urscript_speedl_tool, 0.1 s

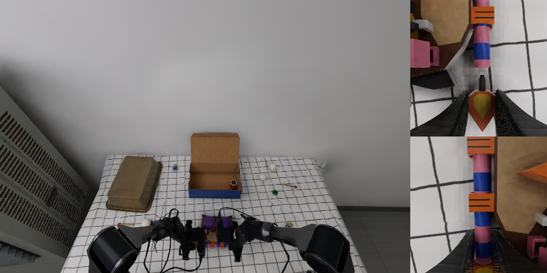R 112 915 225, -18 98 1, 3 0 100, 14. L -43 914 230, 34 94 -1, -4 0 -100, 23. Camera 936, 0 73 69, 100 0 0

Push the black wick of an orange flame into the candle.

speedl(in_tool([0.000, 0.000, 0.000, 0.00, 0.00, 0.00]), a=5) # right
rq_move(255) # right
speedl(in_tool([-0.021, 0.002, 0.008, 0.00, -0.04, -0.01]), a=5) # left
rq_move(255) # left
